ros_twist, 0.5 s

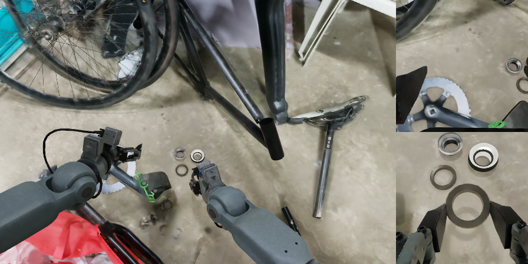R 529 -32 68, 55 25 -80, 40 -91 -1, 47. L 584 193 220, 72 -19 -67, -26 -97 0, 101. Camera 100 -45 1196, 47 2 -88, 4 -100 0

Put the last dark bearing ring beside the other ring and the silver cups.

right_twist: {linear: {x: 0.035, y: 0.015, z: -0.100}, angular: {x: 0.01, y: -0.01, z: 0.00}}
right_gripper: {position: 0.001}
left_twist: {linear: {x: 0.000, y: 0.000, z: 0.000}, angular: {x: 0.00, y: 0.00, z: 0.00}}
left_gripper: {position: 0.101}
